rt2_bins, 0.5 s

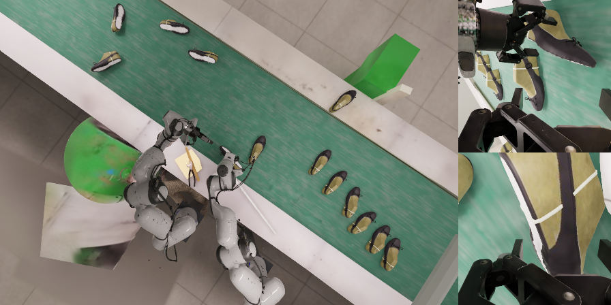R 525 287 54, 24 3 -97, -82 54 -19, 89. L 549 470 179, 8 -82 -56, 8 57 -82, 89. Camera 496 260 1511, 5 4 -100, 57 -82 -1

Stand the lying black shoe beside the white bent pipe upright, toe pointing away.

0 132 128 116 128 128 128 0 128 128 129 128 127 128 0
